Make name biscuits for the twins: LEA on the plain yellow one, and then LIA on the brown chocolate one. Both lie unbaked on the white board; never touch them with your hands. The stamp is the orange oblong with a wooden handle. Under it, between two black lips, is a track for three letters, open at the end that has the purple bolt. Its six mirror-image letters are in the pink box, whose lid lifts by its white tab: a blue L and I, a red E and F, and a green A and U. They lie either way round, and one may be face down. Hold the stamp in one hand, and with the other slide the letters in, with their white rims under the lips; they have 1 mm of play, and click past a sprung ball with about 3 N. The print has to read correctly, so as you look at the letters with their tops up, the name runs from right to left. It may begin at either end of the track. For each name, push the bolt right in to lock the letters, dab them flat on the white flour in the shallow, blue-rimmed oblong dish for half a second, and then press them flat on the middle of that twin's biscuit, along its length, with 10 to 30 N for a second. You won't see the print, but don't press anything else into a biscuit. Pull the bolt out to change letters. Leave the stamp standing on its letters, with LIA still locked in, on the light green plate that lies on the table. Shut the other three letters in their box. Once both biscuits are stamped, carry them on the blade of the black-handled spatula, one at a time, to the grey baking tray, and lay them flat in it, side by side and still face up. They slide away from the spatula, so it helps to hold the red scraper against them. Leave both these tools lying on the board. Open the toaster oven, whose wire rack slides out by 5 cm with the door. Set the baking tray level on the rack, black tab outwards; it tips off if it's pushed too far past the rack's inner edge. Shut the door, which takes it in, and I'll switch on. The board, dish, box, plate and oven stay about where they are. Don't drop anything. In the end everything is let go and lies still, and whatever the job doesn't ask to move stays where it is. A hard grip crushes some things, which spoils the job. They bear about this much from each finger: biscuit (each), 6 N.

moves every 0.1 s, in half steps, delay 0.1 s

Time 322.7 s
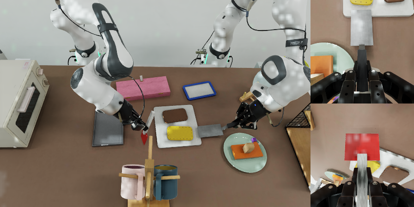C554 R496697362563578493474529592016e420597468 L593708372458591498492498600019e623593480

R566496515544528475490 L480516484496508506490
R564504509542526477490 L480510480496508506490
R558512503538524479490 L482508480496508506490
R546518497532520485490 L484506480496508506490
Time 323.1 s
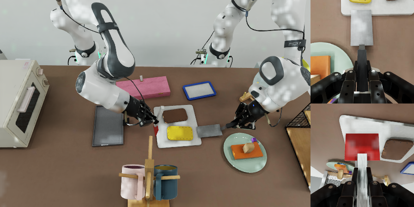C554 R506694368573569500488513598016e421598468 L593709373458591498492499600019e623593480

R532530489522514490490 L484506480496508506490
R520536482516510496490 L486506480496506506490
R514540478512508498490 L488502482498504506490
R510538476510508500490 L494500486
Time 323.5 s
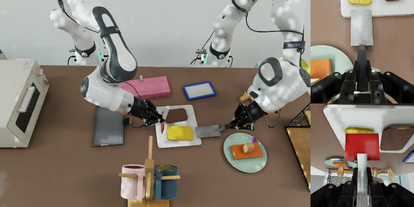C554 R512696371577564503493504600016e422600466 L591710371457590498495500600019e624594479

R508536476508508500490 L498498490
R508534476508508500490 L502496496
R508534476506508500490 L502496502
R508534476506508500490 L502496506
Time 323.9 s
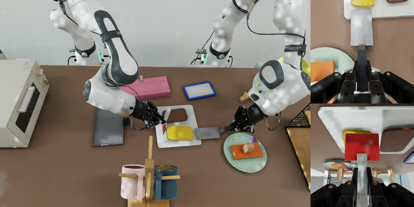C554 R514698371577563504493502600016e423601465 L591711369455589497495501600019e626595477

R504530474504506500490 L500496508
R502528472504506502490 L500496508
R500524472502506502490 L500496508
R498520472502506502490 L502496508
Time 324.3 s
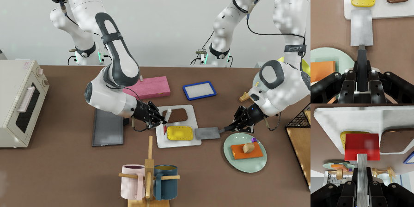C554 R515700372578563504494501600016e423602464 L591711369455589497495501600019e626595477

R498520474502506502490 L502496506
R498520474502506502490 L502496506
R498520476502506502490 L504496504
R500516482502506502490 L504496504
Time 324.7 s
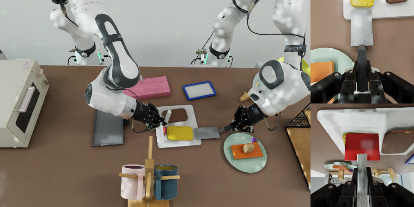C554 R514701370578563504494501600016e424603463 L590711370455589498496500600019e626595477

R502508490 L504496504
L504496504
R500494502 L502498504
R498494504
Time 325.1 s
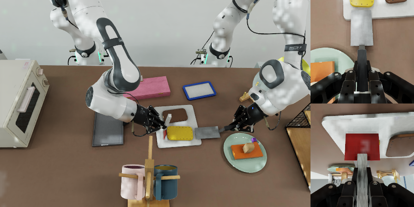C554 R515703368577563502497500600016e424604461 L591710370456590498496500600019e626595477

R496496504
R496496506 L500504504
R496496506 L500504504
R496496506 L500504502
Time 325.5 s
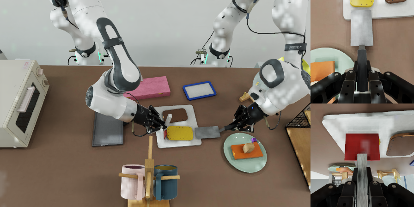C554 R515703368577563502497500600016e424604461 L591710370456590498496500600019e625595478

R496496506
R496498506
R496498506
R496500506
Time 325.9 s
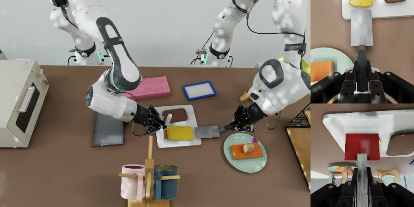C554 R515702367577563502497501600016e424604461 L591710370456590498496500600019e625595478

R496502506
R496504506
R496502504
R498502502
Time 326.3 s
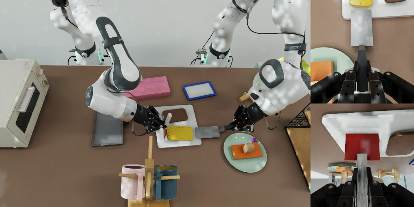C554 R515702368577563502497500600015e424604462 L591710370456590498496500600019e625595478

hold
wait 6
R506506500 L498506500498502498490
R512510500 L498512500
R518514500 L496516500
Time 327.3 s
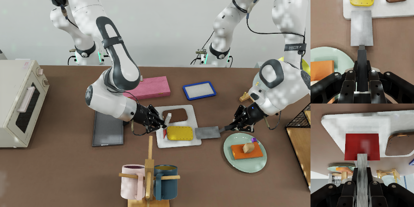C554 R514702368577563502497500600015e424604462 L591710370456590498495500600019e625595478

R524518498502500502490 L492516500
R522518498 L488512498
R518516496 L486510496
R514514492 L474508496
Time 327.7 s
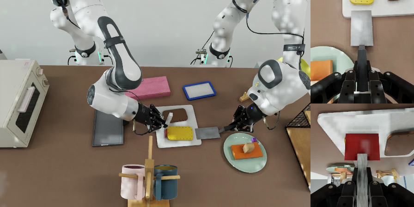C554 R516703369577564503497500600015e425604462 L591712370456590497495501600019e625595478

R512512490 L464508495
R510512490 L454508495
R510512490 L450506495
R510510490 L444506495
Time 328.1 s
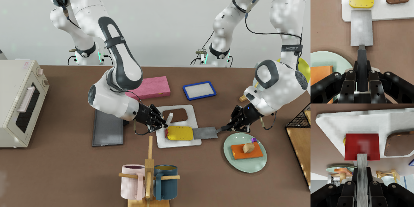C554 R516703369577564503497500600015e425604462 L587712370457590497495501600019e624595477

R510508490 L440506495
R510504490 L434506493
R506502494 L430508493
L434508493
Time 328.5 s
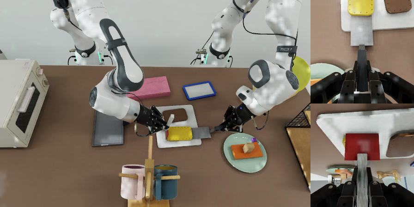C554 R517704368577564503497499600016e426605461 L579712370457590497495501600019e622595476

L440508493
L450508493
R498500504 L466508491
R498502504 L472510492
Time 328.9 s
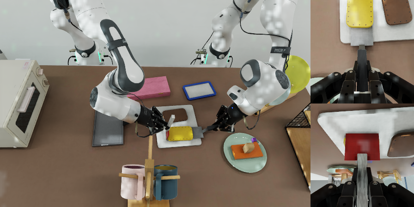C554 R518704368577564503497500600016e426606460 L571712370457590497495501600019e620595475

R498500504 L474510492
R498500504 L472510492500502502490
R498500504 L470510490
R498500504 L468512489
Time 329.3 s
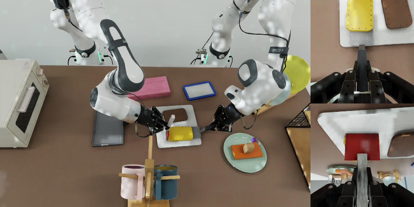C554 R518704368577564503497500600016e426606460 L569711370457590497495501600019e619595475

R498500504 L468512489
R498500504 L472512490
R498500504 L478512490
R498500504 L484512490
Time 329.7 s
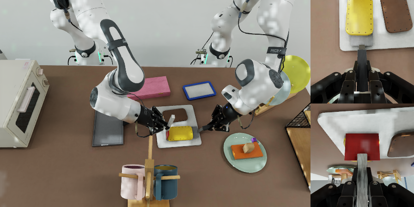C554 R518704368577564503497500600016e426606460 L566711370457590497495501600019e619595474

R498500504 L488512490
R498500504 L488512490
R498500504 L488512490
R498500504 L488510490
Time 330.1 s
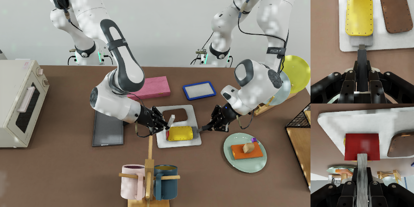C554 R518704368577564503497500600016e426606460 L566712370457590497496502600019e619595474

R498500504 L490506490
R498500504 L494502492
R498500504 L500500494
L502496498
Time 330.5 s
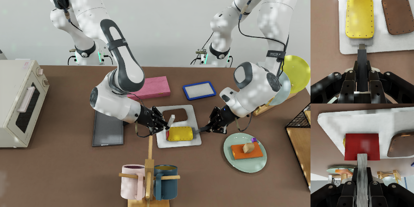C554 R518704368577564503497500600016e426606460 L564713369456590498496501600019e620597472

R498500504 L504494500
L504494502
L504494502
L504496502
L504496502
L504496504
L504496504
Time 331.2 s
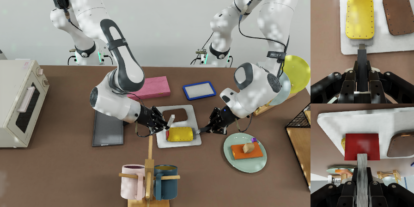C554 R518704368577564503497499600016e426606461 L564713368455590497496501600019e621597471

L504496504
L504496504
L504496504
L502496504
L502496504
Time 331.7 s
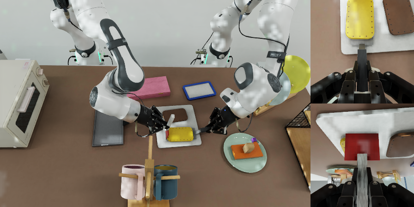C554 R518704368577564503497499600016e426605461 L564713368456590497496501600019e621597471

L502498506
L502500506
L500502506
L500502506
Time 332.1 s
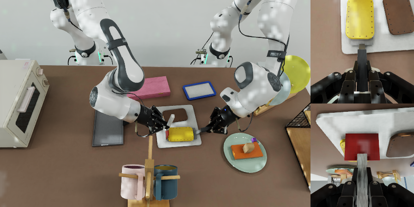C554 R518704368577564503497499600016e426605461 L564712368456590497496502600019e620597472

L500504504
L500502504
hold
hold
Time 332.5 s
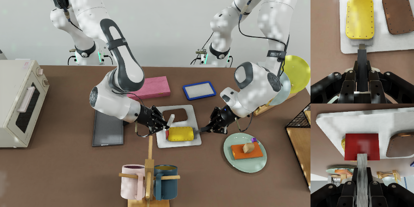C554 R518704368577564503497499600016e426605461 L565713369456590497496501600019e620597472

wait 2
R488486498
R476472498
R464446497
R456418495
R448398495 L498474500500500506490
R442388495 L496448500500500512490
